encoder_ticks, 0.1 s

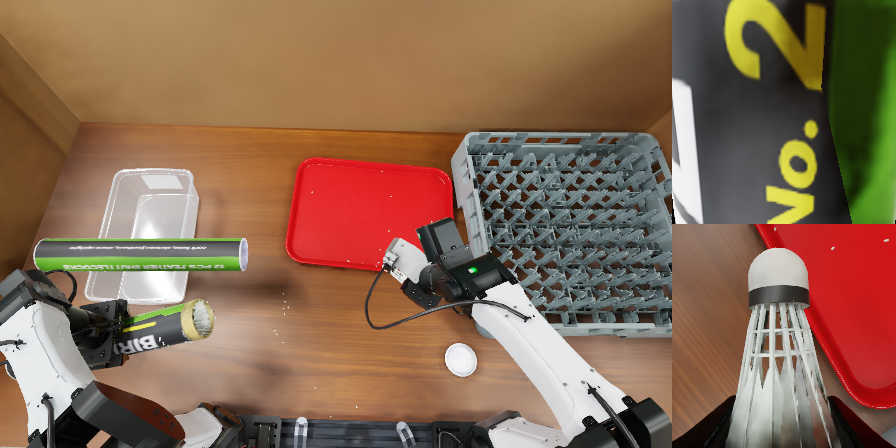R joints 23 86 62 -48 -2 -34, 295 -111 129, 26 17 -95, 82 -55 13, 41. L joints 54 90 69 -72 2 -48, 162 449 134, 0 -7 -100, 98 19 -2, 68. Camera 75 54 891, 41 0 -91, 3 -100 1
2312,3030,2759,1504,2021,1665,41,2660,3071,2833,1224,2071,1505,68

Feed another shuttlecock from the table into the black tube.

2376,3065,2826,1485,2048,1639,37,2660,3071,2833,1224,2071,1505,27
